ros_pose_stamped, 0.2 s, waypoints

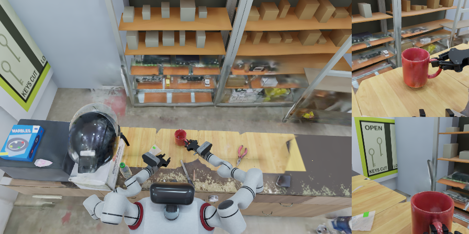R 498 -82 90, 67 67 -32, 71 -71 0, 10. L 372 49 107, 69 -47 -56, -56 -83 0, 35. Camera -138 -9 1342, 55 0 -83, 2 -100 1
right_pose: {position: {x: 0.4984, y: -0.0825, z: 0.0898}, orientation: {x: -0.751, y: -0.311, z: -0.539, w: 0.221}}
right_gripper: {position: 0.0097}
left_pose: {position: {x: 0.3725, y: 0.0487, z: 0.1072}, orientation: {x: 0.843, y: -0.259, z: 0.449, w: 0.140}}
left_gripper: {position: 0.0353}

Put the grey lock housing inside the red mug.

right_pose: {position: {x: 0.4993, y: -0.0825, z: 0.0877}, orientation: {x: -0.750, y: -0.310, z: -0.541, w: 0.221}}
right_gripper: {position: 0.0000}
left_pose: {position: {x: 0.3725, y: 0.0486, z: 0.1073}, orientation: {x: 0.843, y: -0.259, z: 0.449, w: 0.140}}
left_gripper: {position: 0.0342}
